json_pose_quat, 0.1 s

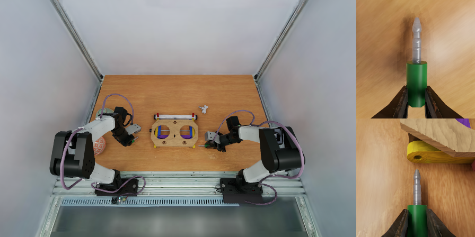R 209 -161 21, 0 71 -70, 100 0 -1, 17. L 220 277 35, -5 -7 -100, -62 -78 9, 17. Camera -107 4 858, 51 0 -86, 0 -100 0
{"right": {"position": [0.209, -0.161, 0.021], "rotation": [0.275, -0.654, -0.650, -0.272], "gripper": 0.017}, "left": {"position": [0.220, 0.277, 0.035], "rotation": [0.043, 0.944, -0.328, -0.012], "gripper": 0.017}}

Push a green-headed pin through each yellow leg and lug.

{"right": {"position": [0.209, -0.162, 0.021], "gripper": 0.000}, "left": {"position": [0.223, 0.267, 0.040], "rotation": [0.071, 0.890, -0.450, 0.030], "gripper": 0.000}}
